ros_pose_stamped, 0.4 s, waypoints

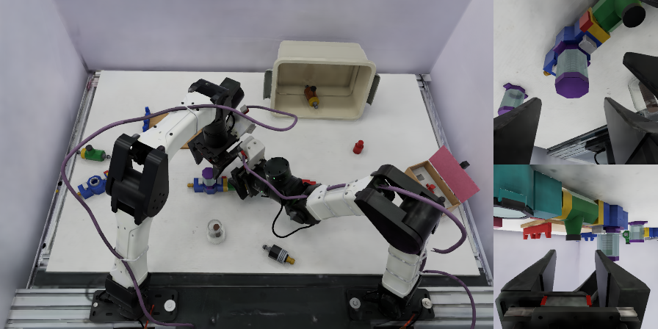R 323 59 83, 65 68 -34, -73 69 0, 51. L 329 136 110, 1 -1 -100, -69 -72 0, 61. Camera -184 49 954, 52 -1 -85, -1 -100 1
right_pose: {position: {x: 0.3230, y: 0.0591, z: 0.0826}, orientation: {x: -0.325, y: 0.751, z: 0.226, w: 0.529}}
right_gripper: {position: 0.0513}
left_pose: {position: {x: 0.3292, y: 0.1357, z: 0.1103}, orientation: {x: 0.928, y: -0.373, z: 0.006, w: 0.004}}
left_gripper: {position: 0.0612}

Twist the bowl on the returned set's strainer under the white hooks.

right_pose: {position: {x: 0.3230, y: 0.0592, z: 0.0827}, orientation: {x: -0.324, y: 0.751, z: 0.226, w: 0.528}}
right_gripper: {position: 0.0514}
left_pose: {position: {x: 0.3254, y: 0.1388, z: 0.1084}, orientation: {x: 0.930, y: -0.369, z: -0.001, w: 0.000}}
left_gripper: {position: 0.0616}
